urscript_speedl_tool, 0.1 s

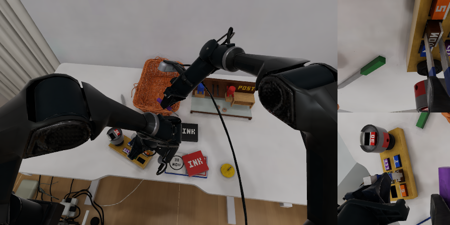R -9 494 366, -60 78 -18, 54 56 62, 13. L -112 584 268, -49 82 29, -54 -2 -84, 17. Camera 681, 0 83 56, 100 0 0

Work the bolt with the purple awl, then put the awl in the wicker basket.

speedl(in_tool([0.000, 0.000, 0.000, 0.00, 0.00, 0.00]), a=5) # right
rq_move(255) # right
speedl(in_tool([0.007, 0.010, 0.015, 0.11, 0.00, -0.02]), a=5) # left
rq_move(249) # left
